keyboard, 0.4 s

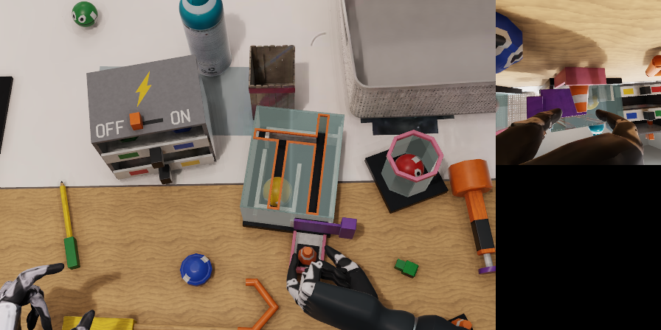R 36 825 206, -24 43 87, -97 -8 -23, 38, tips -17 89 169, -16 150 178, -33 104 137, -39 104 115, -53 104 115. L -253 703 128, 95 -16 28, -32 -61 72, 60, tips 41 96 151, 42 176 145, 50 117 107, 63 116 91, 86 113 82. Camera 876, -6 92 38, 100 6 0

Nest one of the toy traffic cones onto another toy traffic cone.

R> d1 f11 w8 x1
